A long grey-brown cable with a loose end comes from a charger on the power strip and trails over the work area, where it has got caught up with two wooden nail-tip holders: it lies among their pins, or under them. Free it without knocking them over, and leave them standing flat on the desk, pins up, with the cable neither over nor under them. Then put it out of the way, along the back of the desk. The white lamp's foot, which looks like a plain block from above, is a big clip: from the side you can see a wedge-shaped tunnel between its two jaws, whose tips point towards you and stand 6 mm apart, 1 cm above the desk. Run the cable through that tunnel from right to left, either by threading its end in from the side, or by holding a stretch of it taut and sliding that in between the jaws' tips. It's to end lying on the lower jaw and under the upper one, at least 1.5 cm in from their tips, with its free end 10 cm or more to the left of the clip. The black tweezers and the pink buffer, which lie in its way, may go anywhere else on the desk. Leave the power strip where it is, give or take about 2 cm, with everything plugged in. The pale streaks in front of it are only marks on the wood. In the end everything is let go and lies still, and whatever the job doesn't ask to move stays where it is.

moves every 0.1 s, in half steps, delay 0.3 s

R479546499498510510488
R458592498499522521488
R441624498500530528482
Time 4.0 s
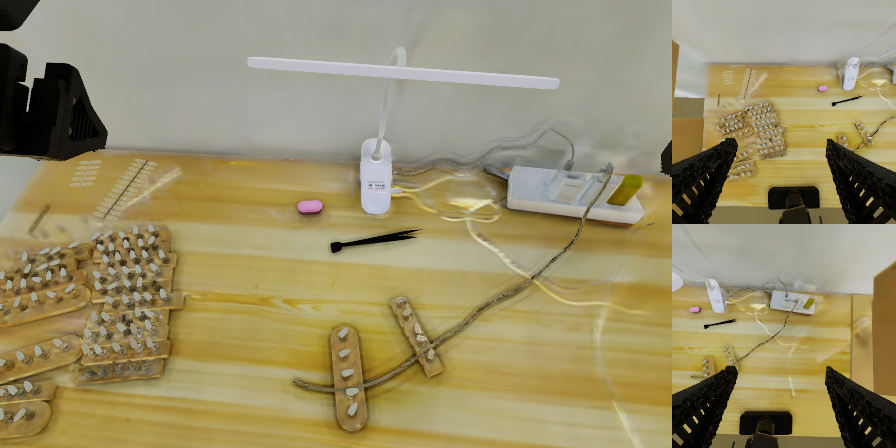C556 R574567301506587550600497492094 L439566314506586550599500488094

R438612505511538529488
R444598518518544528482
R449598524519548528487
R449600528516552527483
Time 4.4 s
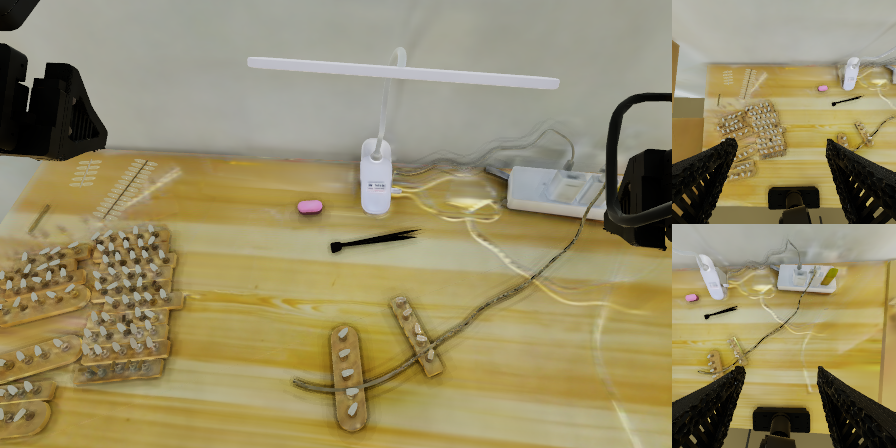C556 R566586298499592540599507486074 L439566314506586550599500488094

R450600531512554526489
R452594533499560519487
R454592532486566514492
R454600532474570512488
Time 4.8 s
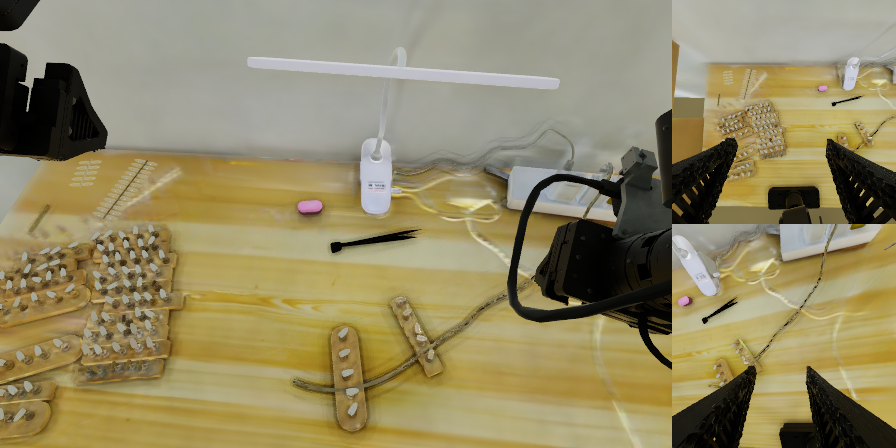C556 R556608295494592538593519468052 L439566314506586550599500488094

R456610522466572511491
R476572514479556505495
R491532512493538502500
R504498512504524499500
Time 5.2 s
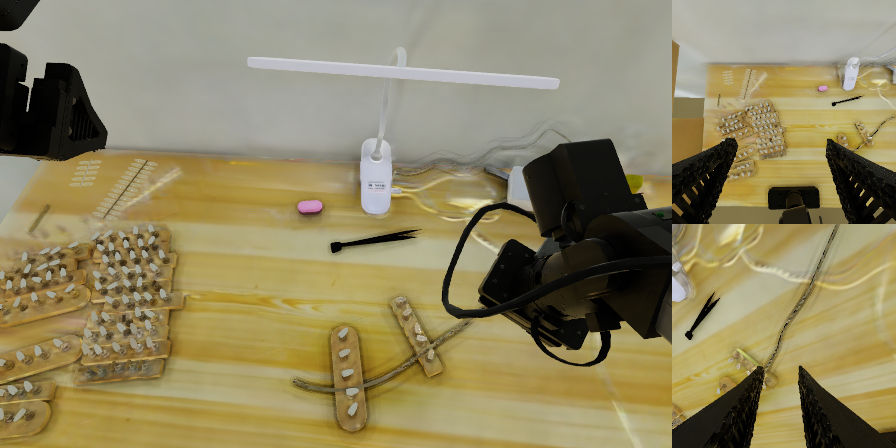C556 R546625297495597526580519443037 L439566314506586550599500488094

R507492509505514498500
R506494507504508495500
R507494505504506495500
R507494505504504495500
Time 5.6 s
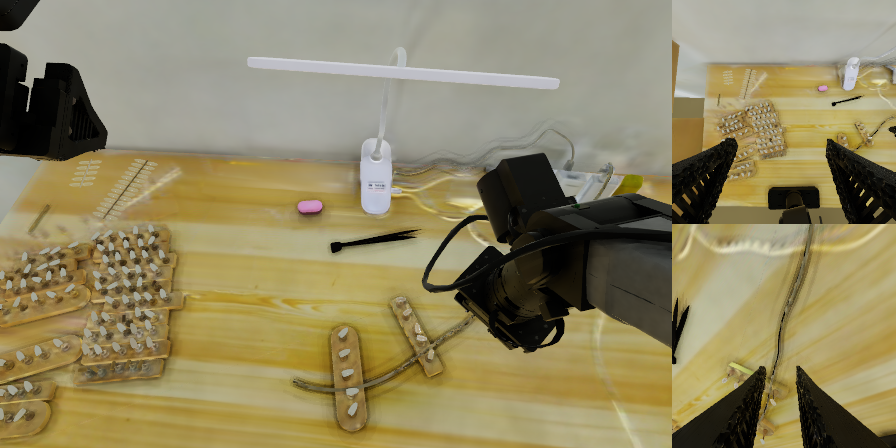C556 R543633298496598518569516429034 L439566314506586550599500488094

R503494503
R501494503
R499494502
R499494502
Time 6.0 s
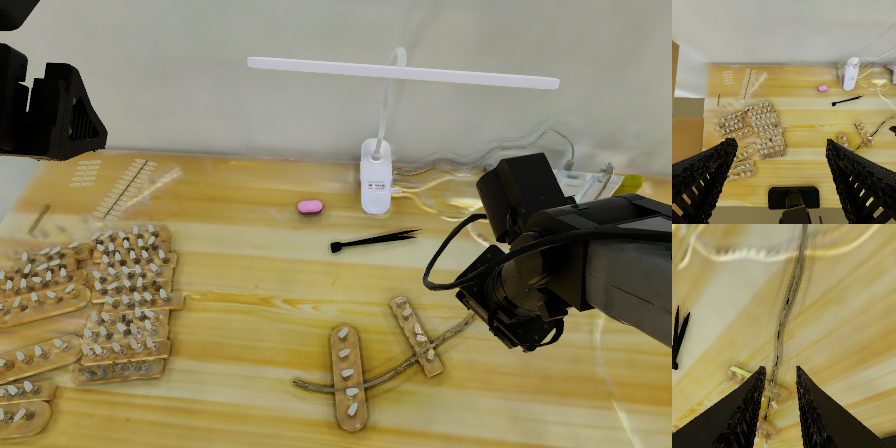C556 R544633298499598519566515427034 L439566314506586550599500488094

R499496502
R499496502
hold
hold
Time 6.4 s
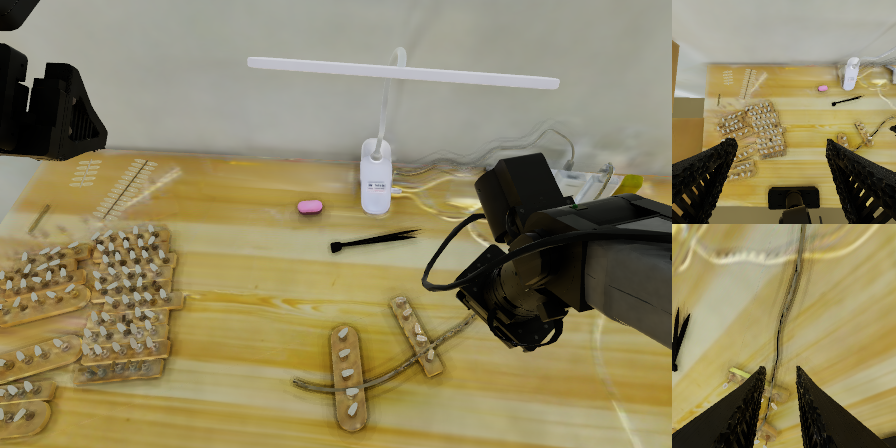C556 R544633299500598520566515427034 L439566314506586550599500488094

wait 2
R498514510487502502500
R498530518474504501500
R498546523464506500500
R497558508457506501500
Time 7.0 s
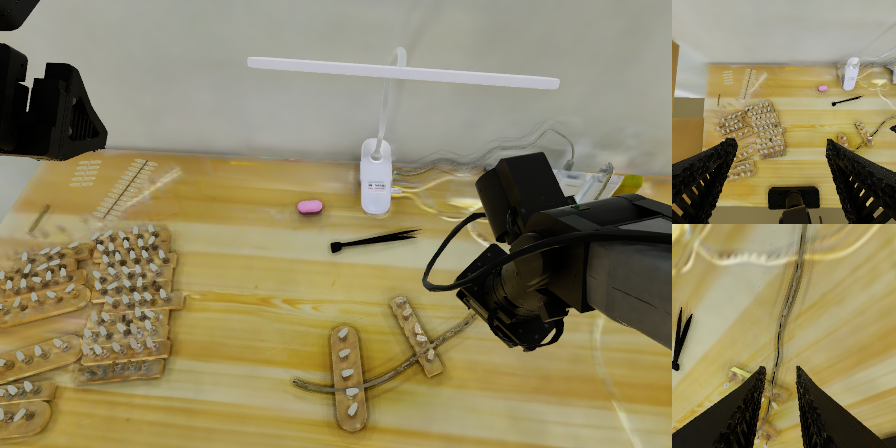C556 R544632299499598520566515427034 L439566314506586550599500488094

R503550486459508502500
R504542478467508503500
R503536475475506504500
R501536473477506504500
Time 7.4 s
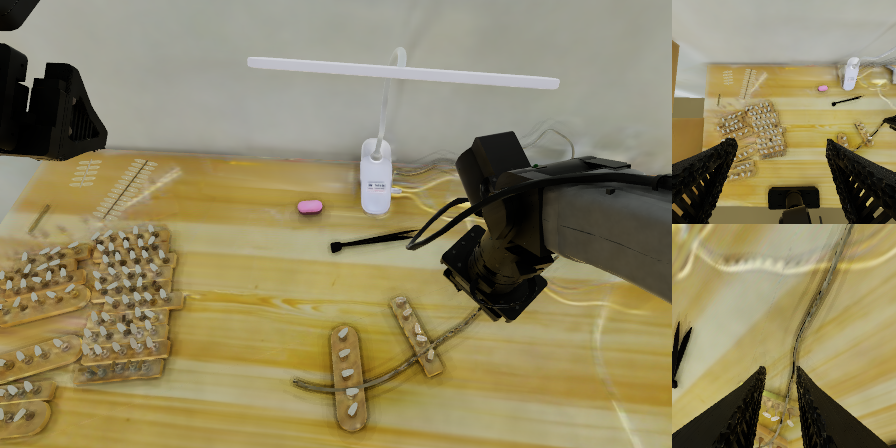C556 R542637306501599511566508425034 L439566314506586550599500488094

R501532475479506505500
R502532477482506504500
R501532479483506505500
R501536481485506505500
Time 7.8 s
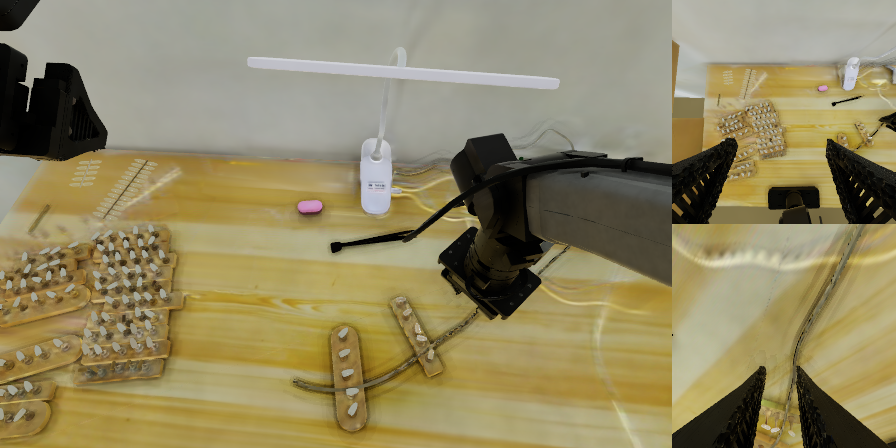C556 R543640306502600506566503425034 L439566314506586550599500488094

R501538481485506505500
R501534481487506506500
R501532479488506504500
R501528479488506504500
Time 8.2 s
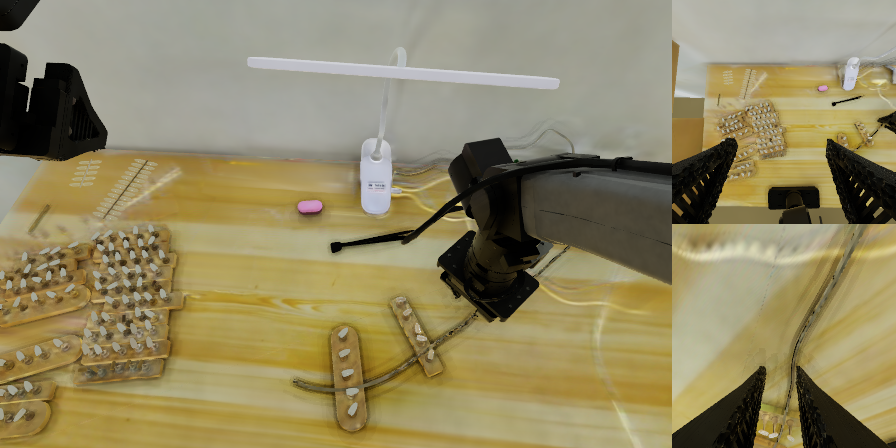C556 R543642306502600504565502424034 L439566314506586550599500488094

R503528475485504505500
R503530474485504505500
R503530474485504505500
R503526475486504503500
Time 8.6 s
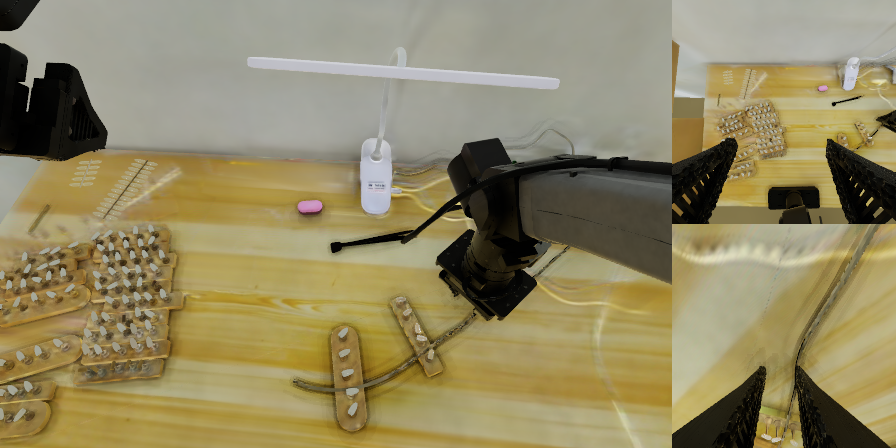C556 R542642307502600505565503424034 L439566314506586550599500488094

R501520479489502502500
R501518479489502500500
R499514485492500499500
R500512487494500500500
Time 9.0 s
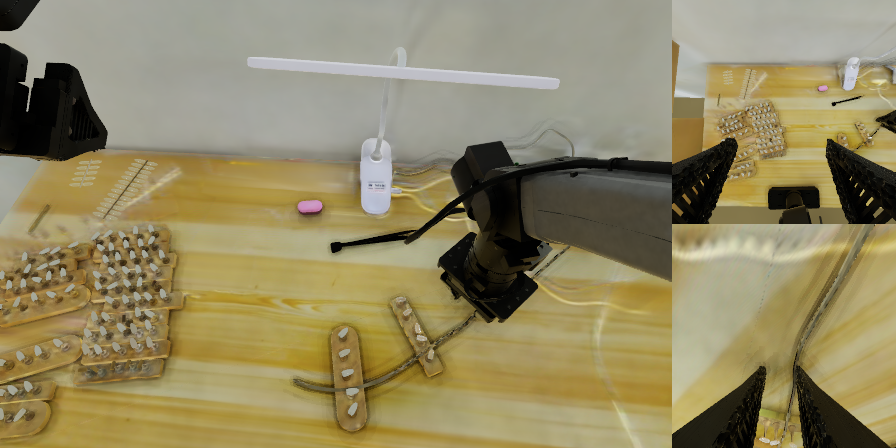C556 R543644306500600503564502423034 L439566314506586550599500488094

R500512487494500500500
R501512485494500500500
R500512487494500500500
R500512487494500500500
R500512487494500500500
R500512487494500500500
R501512485494500500500
R500512487494500500500
R502506482494500500500
R506502477494500500500
R506502477494500500466
R506504477494500500466
R501502481496500501487
R502502484
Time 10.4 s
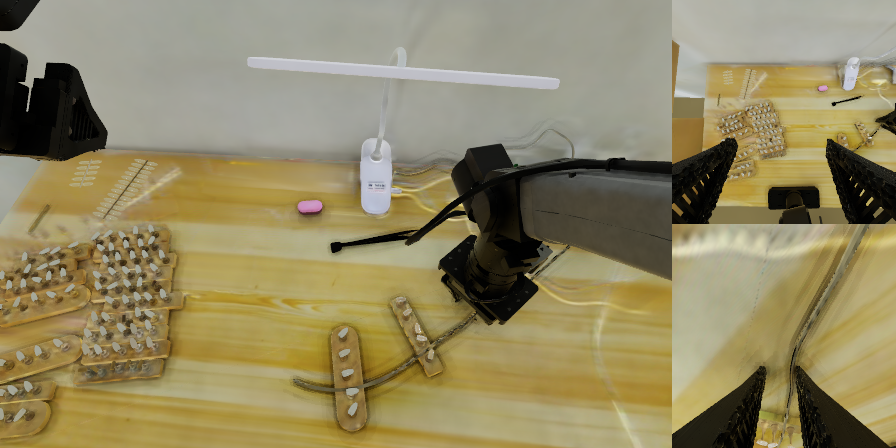C556 R543644305500600501563501423024 L439566314506586550599500488094

R502502484
R502502484
R502482484501498504498
R502460484507498509498
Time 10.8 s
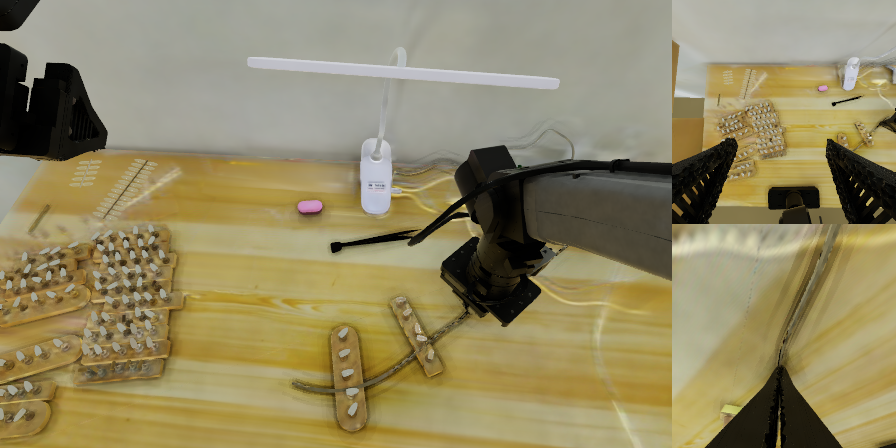C556 R544644305500600501563501422003 L439566314506586550599500488094

R502442484517500519498
R499424491525500526498
R495412502536502535498
R490410509542502541498
R488414510546502544498
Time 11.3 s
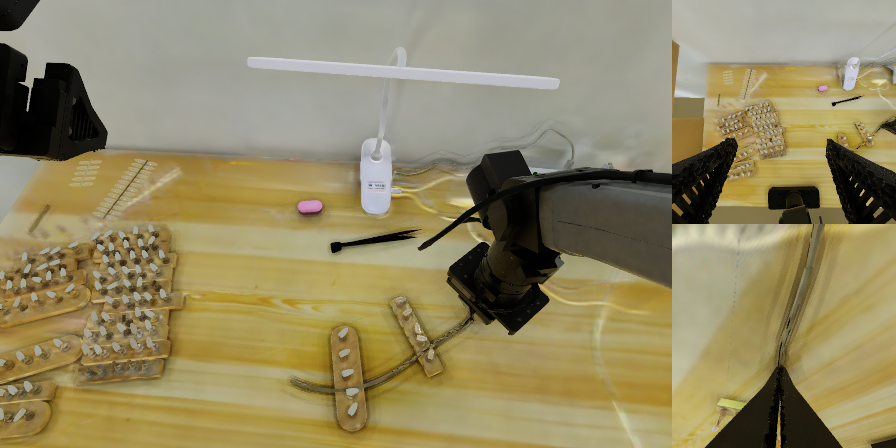C556 R545642302495600503560505421003 L439566314506586550599500488094

R486414520549500546498
R484412526554500545498
R483408528556500546498
R481404527558500545498
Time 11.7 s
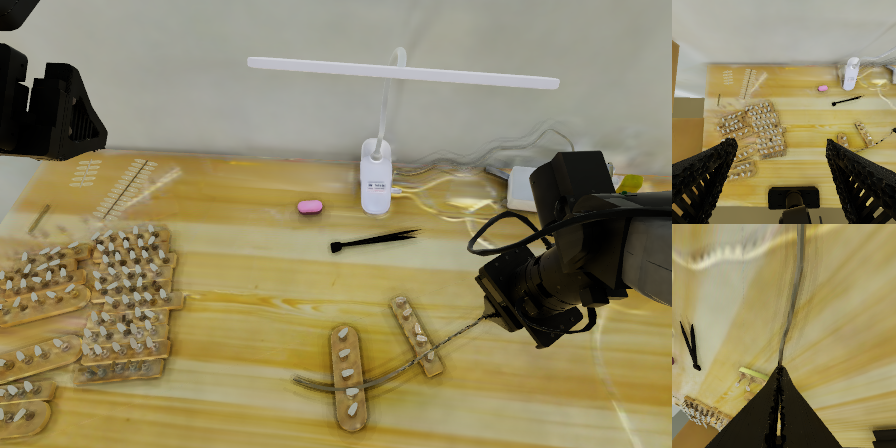C556 R546633299477596517551527418003 L439566314506586550599500488094

R481400529558498545498
R483418528548494531498
R483434528538492518498
R486448527530490507498
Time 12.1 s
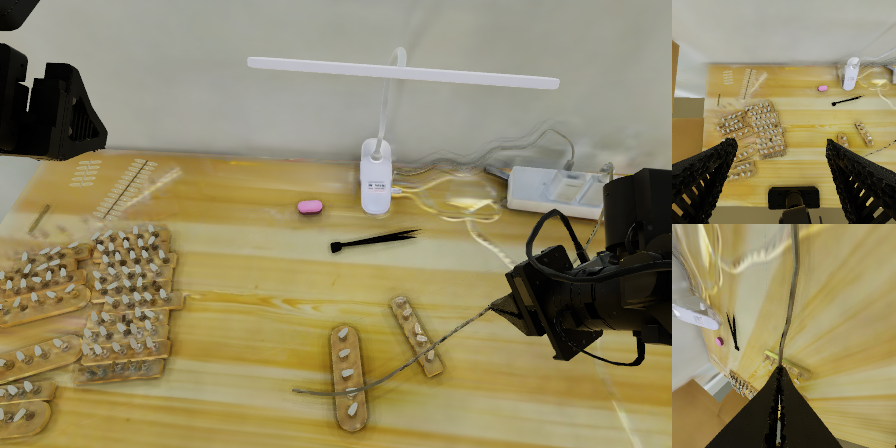C556 R545626299459584536535551421003 L439566314506586550599500488094

R490454522526492503498
R494458521523494500498
R495460519524494498498
R498466516520496497498
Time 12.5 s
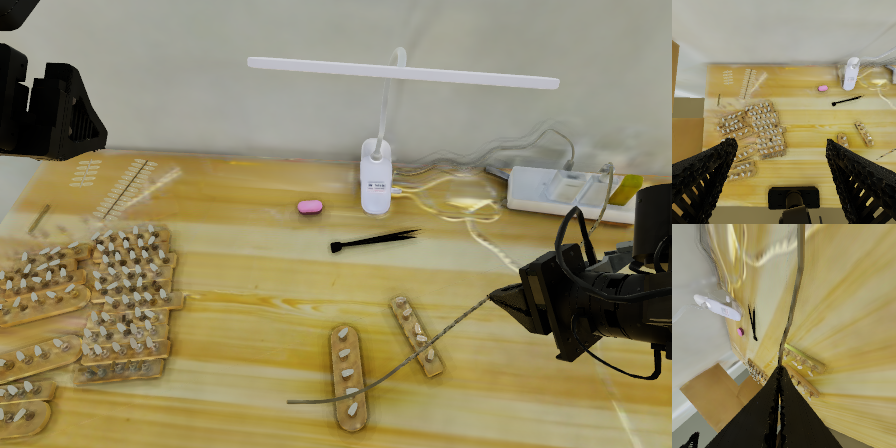C556 R544622300450575543529561426003 L439566314506586550599500488094

R500474513514496497498
R499486508507496498498
R500494506
R501494504
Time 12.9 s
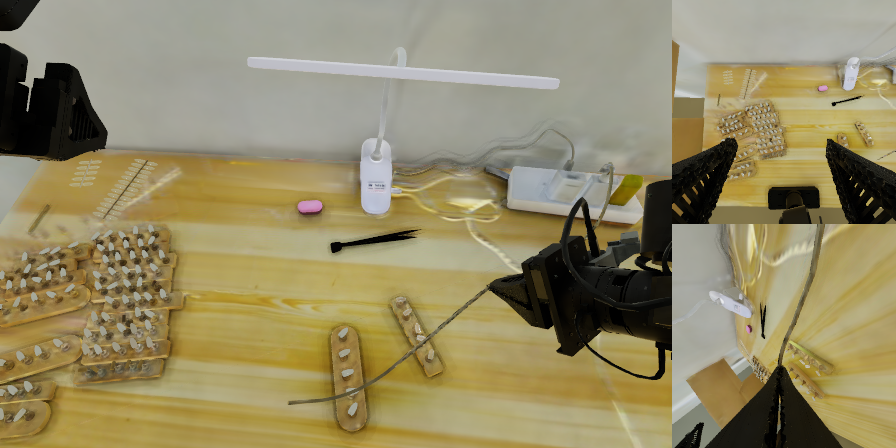C556 R543618302449572548529567431003 L439566314506586550599500488094

R502494505
R502496505
R502496505
R501498504
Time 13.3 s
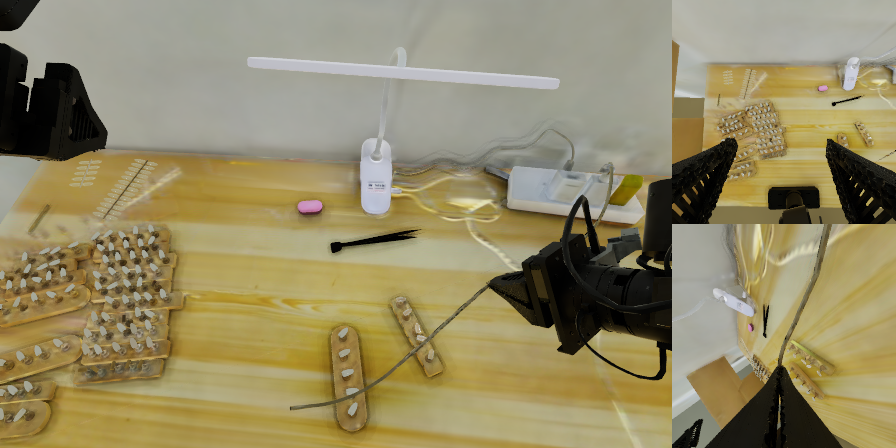C556 R543617302449571548530568433003 L439566314506586550599500488094

hold
hold
hold
hold
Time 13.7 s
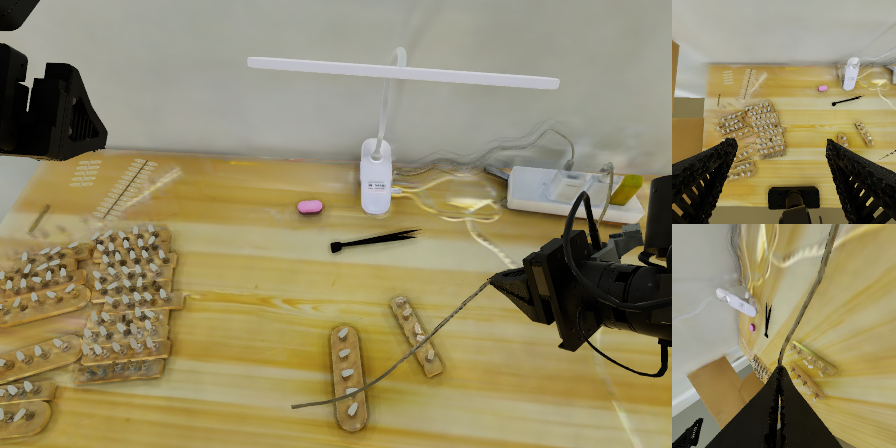C556 R543616303449570549531569434003 L439566314506586550599500488094

hold
hold
hold
R502504530508524503498
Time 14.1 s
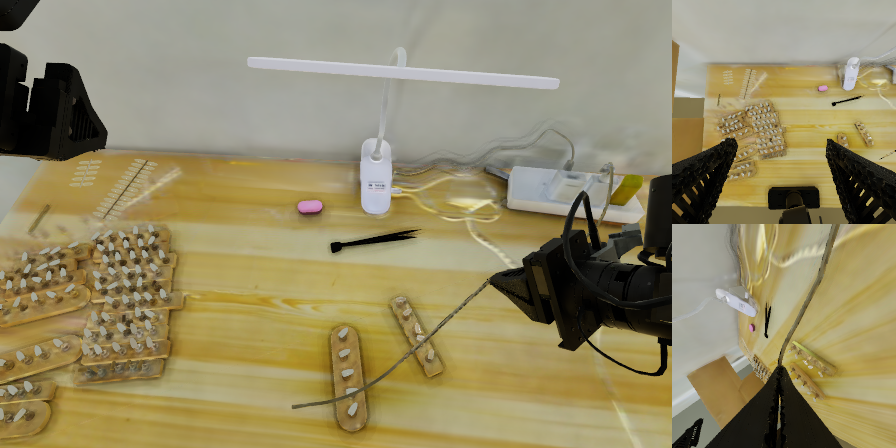C556 R543616303449571549531568434003 L439566314506586550599500488094

R505508562512546507498
R509518586518564509498
R516522597520576509498
R525522613522586504498
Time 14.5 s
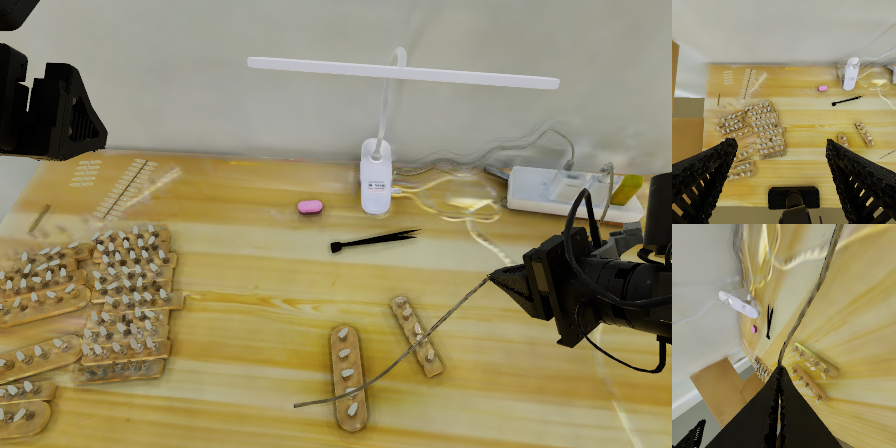C556 R543616305450569552528570434003 L439566314506586550599500488094

R532518622522592497498
R538516629522598493498
R544514629523600489498
R548490601522580491498
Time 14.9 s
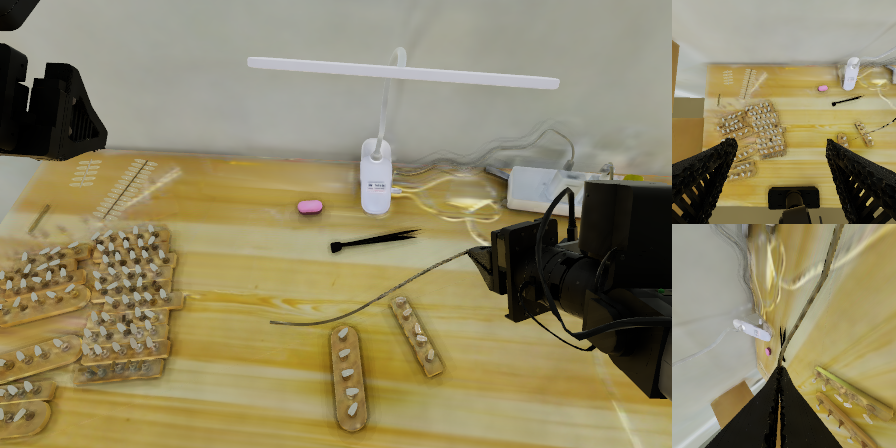C556 R540622317464566566508573432003 L439566314506586550599500488094

R546468566525558494498
R544462531522538497498
R535476515514526497498
R529482508510520497498
